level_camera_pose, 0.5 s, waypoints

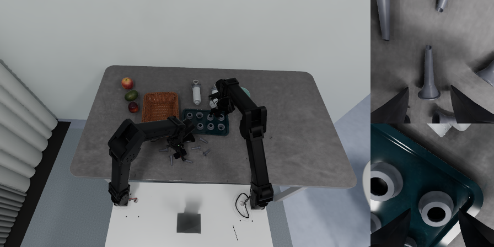R 214 924 638, 1 100 -2, 88 0 47, 50. L -37 938 422, -1 100 -1, 42 -1 -91, 42. Camera 953, 1 84 54, 100 -1 0
R554731410501600498588500547050 L491734355499600499542499409042

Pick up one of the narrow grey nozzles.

R554731410501600498588500547006 L491734355500600499542499409000
